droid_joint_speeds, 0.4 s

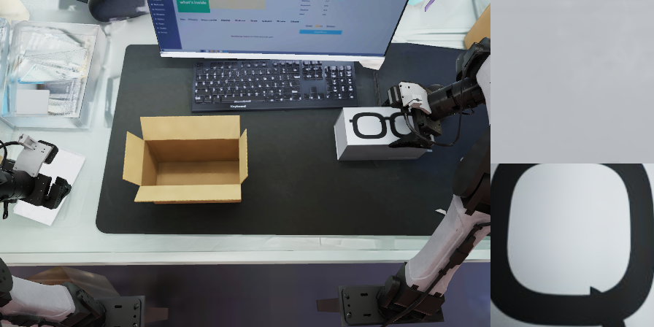R joints -21 124 102 -85 -36 -116, 367 -342 97, -1 64 -77, 100 -2 -2, 94. L joints 31 96 51 -32 17 51, 294 430 14, 33 -14 -93, -39 -92 0, 94. Camera 8 -2 865, 35 -2 -94, -5 -100 1

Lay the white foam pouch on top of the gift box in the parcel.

[0.01, 0.00, -0.01, 0.01, 0.00, 0.01, 0.42, 0.00, 0.00, 0.00, 0.00, 0.00, 0.00, 0.16]
